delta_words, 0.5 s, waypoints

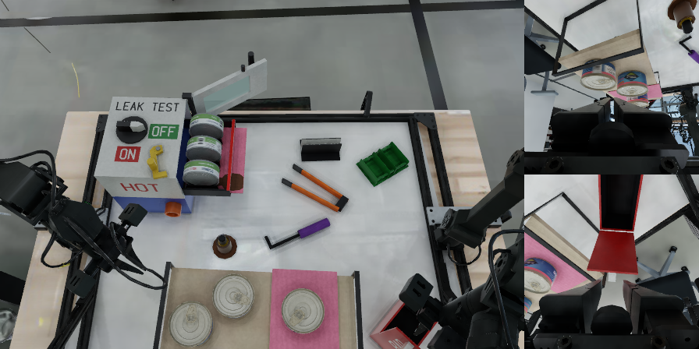R 282 773 54, -31 92 -22, 73 8 -68, 24. L -236 767 172, 60 71 -36, 49 2 87, 0. Camera 1034, -1 90 43, 100 1 0

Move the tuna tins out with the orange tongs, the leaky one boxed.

R right 47 down 21 away 42 tipnear 9 ccw 1 tipleft 12 open 1 L right 0 tipaway 0
